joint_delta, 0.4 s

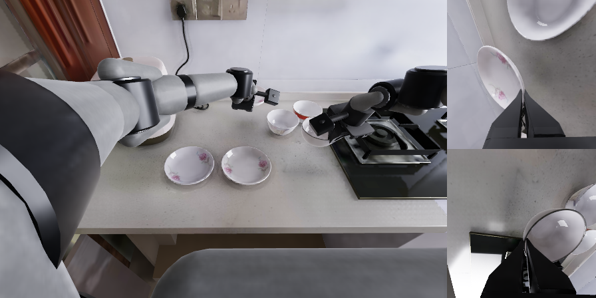R joints -60 74 -63 -116 -9 14 -61, 483 -249 109, 19 7 -98, 94 29 20, 3. L joints -65 9 -67 -65 -13 32 -38, 685 -17 95, 57 -14 -81, -78 19 -59, 3. Torso joints 596. Base. Camera 64 62 499, 70 0 -71, 0 -100 0

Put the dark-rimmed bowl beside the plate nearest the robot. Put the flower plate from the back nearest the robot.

R498559530559519381488497 L441565458348556553481497 B500500500
